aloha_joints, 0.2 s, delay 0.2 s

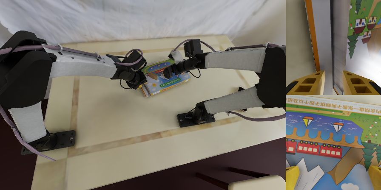R joints 6 79 34 -14 -9 -16, 305 -293 54, 49 20 -85, 41 -91 2, 94. L joints -60 120 80 -18 8 -78, 235 -97 42, 15 -52 -84, 22 -81 54, 22. Camera -86 0 567, 42 -15 -89, -17 -98 8
[-1.045, 2.100, 1.393, -0.311, 0.141, -1.357, 0.24, 0.096, 1.385, 0.593, -0.242, -0.150, -0.282, 1.00]

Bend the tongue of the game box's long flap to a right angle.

[-1.046, 2.131, 1.356, -0.256, 0.140, -1.357, 0.24, 0.108, 1.396, 0.569, -0.254, -0.149, -0.290, 1.00]
